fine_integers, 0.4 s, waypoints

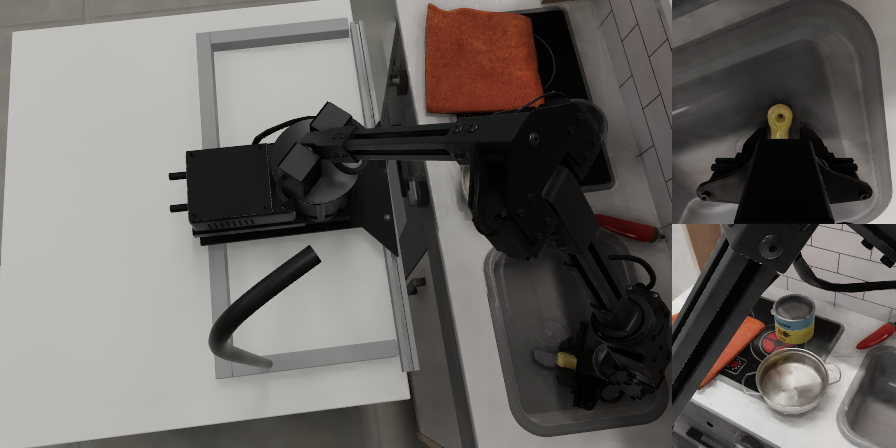R 279 -247 18, -1 1 -100, -32 -95 0, 32. Camera -6 -230 695, 3 27 -96, 99 -12 0
27929,-24707,1790,-30929,5145,229,3235

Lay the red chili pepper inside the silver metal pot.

24376,-15494,8295,-31115,6353,-2438,3354
